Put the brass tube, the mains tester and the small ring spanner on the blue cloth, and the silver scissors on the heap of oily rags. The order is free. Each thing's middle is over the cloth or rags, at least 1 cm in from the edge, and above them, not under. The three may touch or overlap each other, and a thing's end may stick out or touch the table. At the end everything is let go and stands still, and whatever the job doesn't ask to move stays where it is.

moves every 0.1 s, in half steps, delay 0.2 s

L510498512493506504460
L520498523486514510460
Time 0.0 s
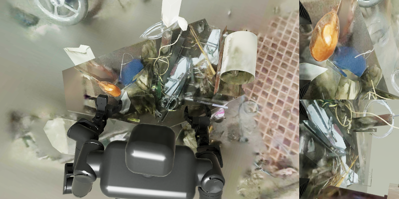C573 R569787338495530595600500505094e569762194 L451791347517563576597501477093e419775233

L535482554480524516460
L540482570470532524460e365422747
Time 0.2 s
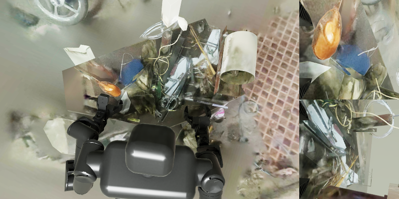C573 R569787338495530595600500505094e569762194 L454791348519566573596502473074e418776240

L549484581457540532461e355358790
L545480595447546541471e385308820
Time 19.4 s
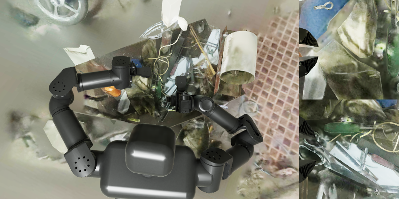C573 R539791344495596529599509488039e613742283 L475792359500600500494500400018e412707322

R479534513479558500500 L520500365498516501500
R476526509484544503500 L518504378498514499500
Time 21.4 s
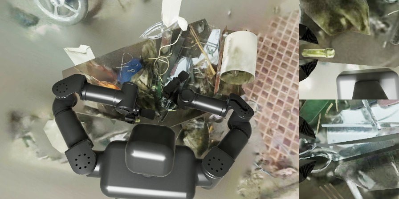C573 R535806347504600505575501434039e603732300 L480806317500600500481500402031e415714323

R504524501 L495524504
R502512501 L499512502
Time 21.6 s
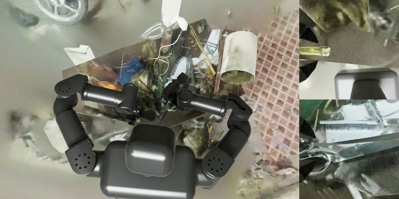C573 R534810347503600505575501434039e603731301 L480810317500600500482500402033e416714323

R500506500
hold
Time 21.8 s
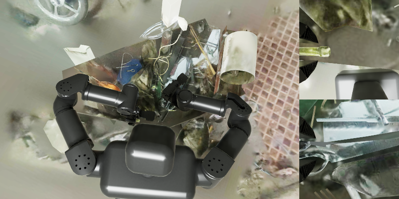C573 R535811347504600505575500434039e603731301 L479811317500600500482500402033e416713323

hold
hold
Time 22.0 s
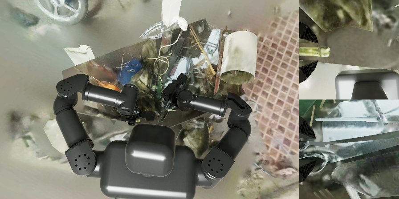C573 R535812347504600505575500434039e602731301 L480811317500600500482500402033e417713323

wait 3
R498500501500498500460 L500500500500500500467
R500500500500498500460 L500500500500500500467
R500500500500500500467 L500500500500500500477
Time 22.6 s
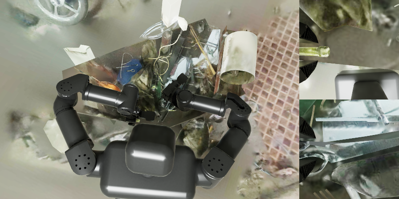C573 R535812347504600505575500434034e602731301 L480811317500600500482500402021e417713323

R500500500500500500467 L500500500500500500482
R500500500500500500467 L500500500500500500482
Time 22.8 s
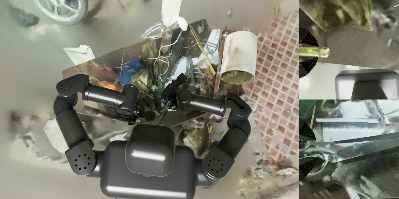C573 R535812347504600505576500434034e602731301 L480811317500600500482500402019e417713323

L500500500500500500482
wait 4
L500476500
L500452500
L502426514501498498490
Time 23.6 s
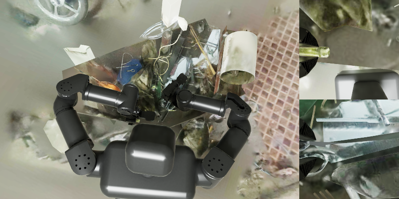C573 R535812347504600505576500434034e602731301 L479810316499600499482499402019e417712323

Re498482509 L500416521501496498490e492418494
Re497480509 L498440555502494499490e491426492
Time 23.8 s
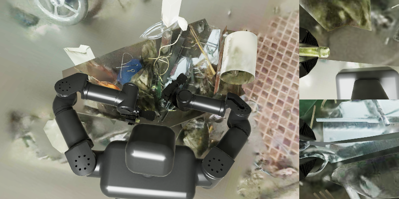C573 R535812347504600505576500435034e602730302 L479804316500600499482499402019e416707323

L491468588504494501490
R502480499 L486490613502494501490
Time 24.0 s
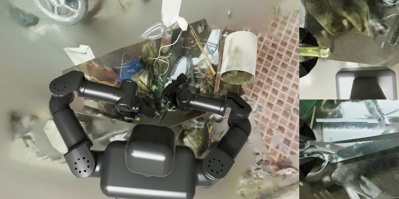C573 R534812347504600505576501434034e602729302 L480797321500600499484499401019e415701323

R502460499 L483496626500492500490
R501432504502498499490 L482500635502490499490
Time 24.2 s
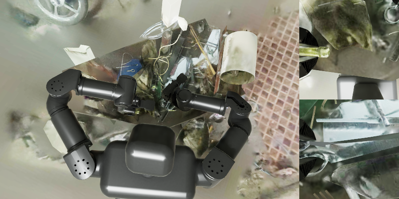C573 R535810346504600504576500435034e603727303 L479796335501600499486499401019e414697322

R500418506502494499490 L482500635502492501490
R490422503502486501490 L482500635501492502490
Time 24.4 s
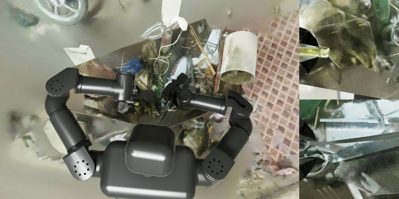C573 R535806346504600504576499435034e603725303 L478796345501600499488500401019e415696322

R481430499502480501490 L482500637501492502490
R467456487502466499490 L482502622502492501490
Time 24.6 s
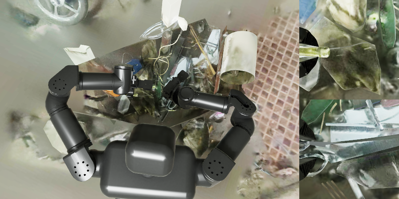C573 R534798346504600504579500439034e604722303 L476796359501600499490499401019e418695323

R453474483502452499490 L483504605502494499490
R442488474502444499490 L477518578500494500490
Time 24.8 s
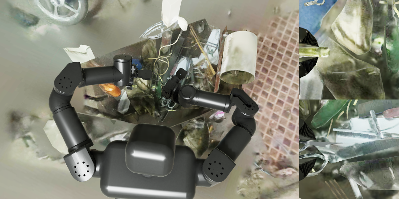C573 R531793345503600505585500448034e604720304 L475796372500600500492500400019e421695324

R440492474502444501490e470476526 L470530561
R436496475502442499490e461474529 L470538538e504540505
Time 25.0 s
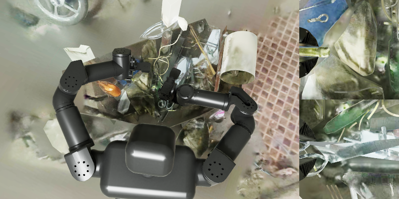C573 R523792341502600506596500472034e601718306 L472798382501600500494500400019e425698326

R438496481501442498490 L471538529e499538502
R434496488502444499490 L485532513
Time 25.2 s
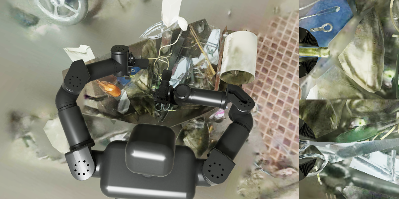C573 R518792338501600506599500488034e597717309 L470801385500600500494500400019e425700326

R434496495502444499490 L493522506
R439498497502448499490 L501512502
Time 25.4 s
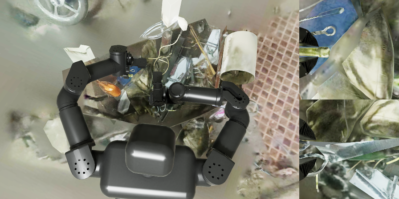C573 R511792336499600506600500509034e592715312 L468805387500600500494500400019e425703326

R448502501502454499490
R461522503507470496490e449490517
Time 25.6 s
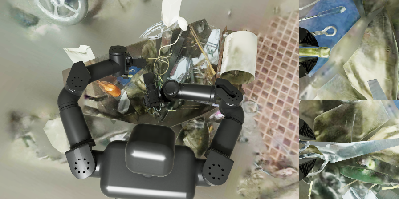C573 R503793335498600506594500533034e584714315 L468807387500600500494500400019e425704327

R470542503512480492490e452502512
R482546497512488492490
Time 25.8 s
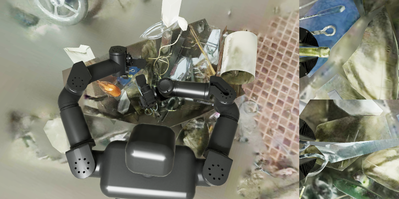C573 R500795335498600508591499540034e580714317 L468807387500600500494500400019e425704327

R488544495508492493490
R495534497505496496490
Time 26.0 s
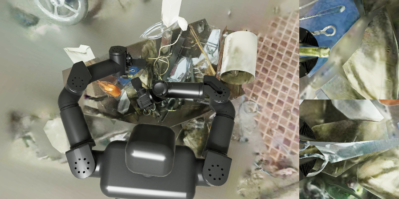C573 R498801335501599513589493545034e575715318 L468807387500600500494500400019e425704327

R496524499
R499510502
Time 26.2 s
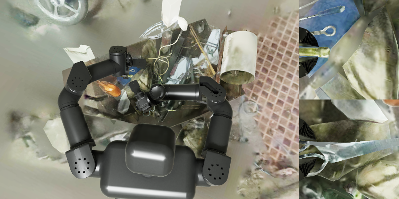C573 R497804335502599514588491547034e574716318 L468807387500600500494500400019e425704327

hold
hold
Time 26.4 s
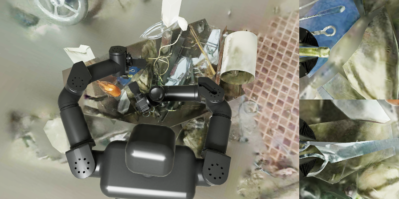C573 R497805335502599514588491546034e574717318 L468807387500600500494500400019e425704327

hold
hold
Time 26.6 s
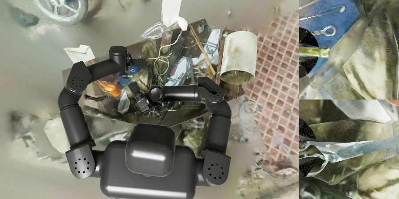C573 R497805335502599515588491546034e574717318 L468807387500600500494500400019e425704327

R499498502500500500514 L500498500500498500514
R501500502500500500506 L500498500500498500509
L499500498500500500507
hold
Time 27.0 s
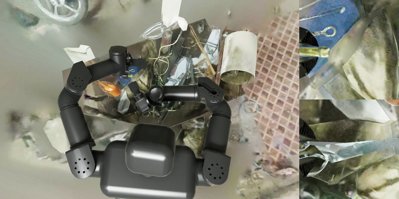C573 R497805335502599515588491546039e574717318 L468806387500600500495500400026e425704327

L499502496
hold
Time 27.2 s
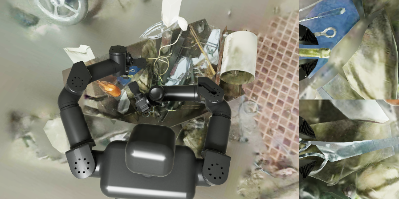C573 R497805335502599515588491546039e573717318 L468806387500600500495500400027e425704327

L497502497
L497504497
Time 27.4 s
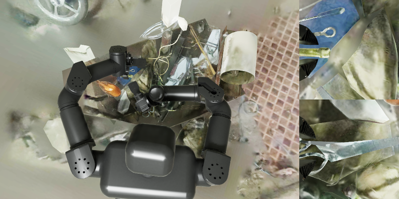C573 R497805335502599515588491546039e574717318 L468806387500600500494500400027e425704327

L498502499
R499478498 L498482499
R499454498 L498464499
R514420498 L500434500
R531402491 L505414496
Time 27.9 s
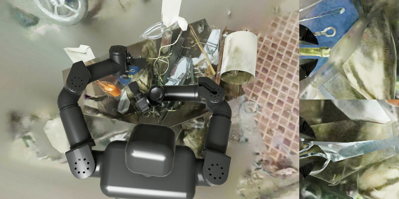C573 R497801334502599514588492546039e575715318 L468803387500600500494500400027e425702326

R542414485 L510414497
R546434480e552438485 L511426497
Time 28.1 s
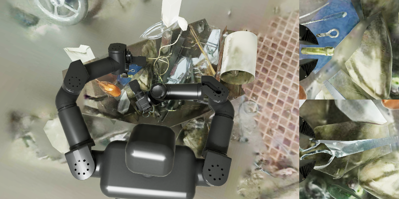C573 R500792333502599514588491546039e579711317 L468794386500600500495500400027e424697326

R539458484e538444487 L509450495
R527470494 L507466496
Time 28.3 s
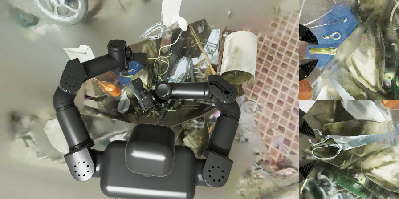C573 R506784331502599514588492546039e585704315 L470786386500600500494500400027e423692325

R513488496 L503486495
R504496499 L501496498e496508501
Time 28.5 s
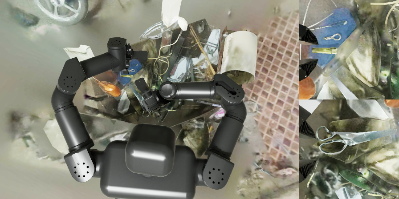C573 R508782330502599514588492546039e586701315 L470783386500600500494500400027e423691324

Le496510501
L501504496
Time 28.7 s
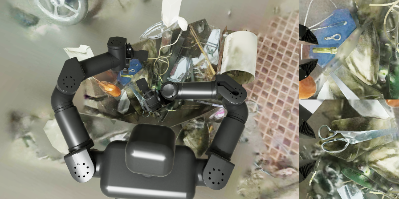C573 R508781330502599514588492547039e587701314 L471782386500600501494501400027e423691324

hold
hold
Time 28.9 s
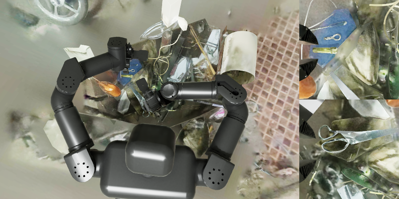C573 R508781330502599514588492547039e587701314 L471782386500600500494500400027e423692324

hold
hold
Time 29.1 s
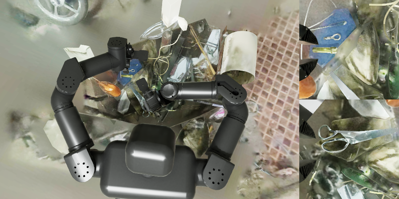C573 R508781330502599515588491546039e587701314 L471782386500600500494500400027e423692324

hold
hold
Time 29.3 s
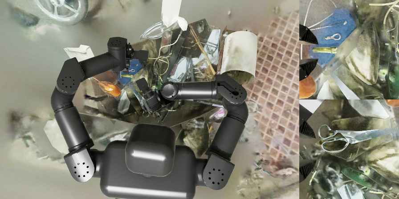C573 R508781330502599515588491546039e587701314 L471782386500600500495500400027e423692324

hold
hold
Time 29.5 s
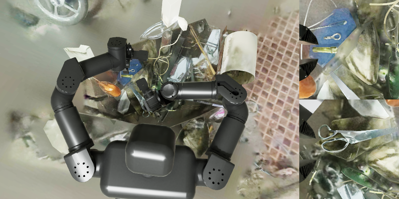C573 R508781330502599515588491546039e587701314 L471783386500600500495500400027e423692324

hold
hold
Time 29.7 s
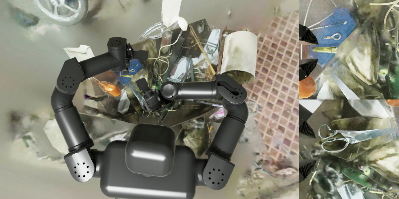C573 R508781330502599515588491546039e587701314 L471783386500600500495500400027e423692324

hold
hold
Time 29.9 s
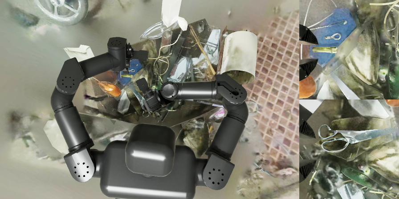C573 R508781330502599515588491546039e587701314 L471783386500600500495500400027e423692324

hold
hold
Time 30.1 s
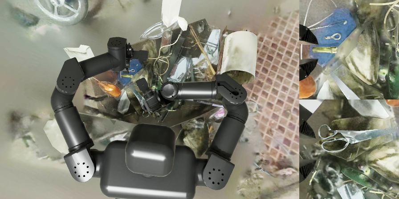C573 R508781330502599515588491546039e587701314 L471783386500600500495500400027e423692324

done
